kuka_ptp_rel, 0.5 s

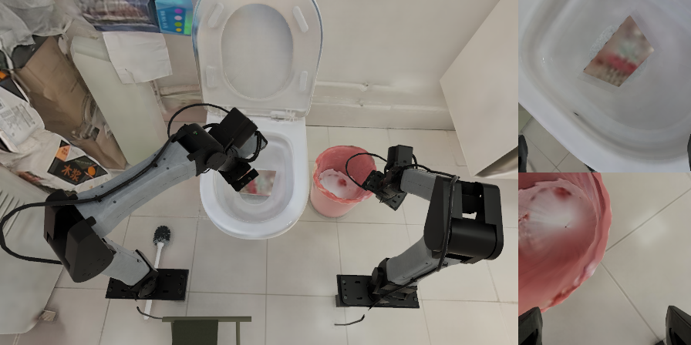R joints -9 96 41 -18 4 27, 300 -367 362, 26 -11 -96, -58 -81 -7, 75. L joints -44 89 80 -57 -10 9, 284 82 564, 41 -15 -90, -73 -65 -22, 98. Camera -90 17 1245, 45 0 -89, 3 -100 1

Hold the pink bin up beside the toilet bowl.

R: PTP_REL {A1 0.12, A2 11.55, A3 -0.01, A4 10.41, A5 0.64, A6 5.42}
R: GRIP(73.9)
L: PTP_REL {A1 -3.74, A2 6.24, A3 3.26, A4 2.89, A5 -0.68, A6 3.33}
